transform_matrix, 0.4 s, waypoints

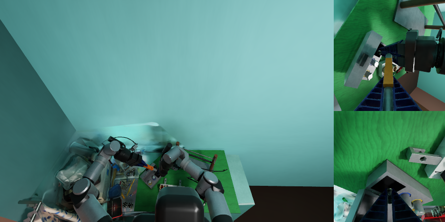R 434 96 112, -3 32 -95, -100 -10 0, 9. L 436 176 230, 0 -70 -71, 0 -71 70, 14. Camera -65 0 1267, 71 3 -71, 2 -100 -2
right matrix: 0.093 -0.995 -0.027 0.434 -0.942 -0.097 0.322 0.096 -0.323 -0.004 -0.946 0.112; gripper: 0.009
left matrix: 1.000 0.000 0.000 0.436 0.000 -0.710 -0.704 0.176 0.000 0.704 -0.710 0.230; gripper: 0.014

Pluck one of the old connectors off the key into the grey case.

right matrix: 0.102 -0.994 -0.029 0.435 -0.945 -0.105 0.309 0.095 -0.311 -0.004 -0.951 0.101; gripper: 0.000
left matrix: 1.000 0.000 0.002 0.436 0.001 -0.710 -0.704 0.175 0.001 0.704 -0.710 0.230; gripper: 0.000
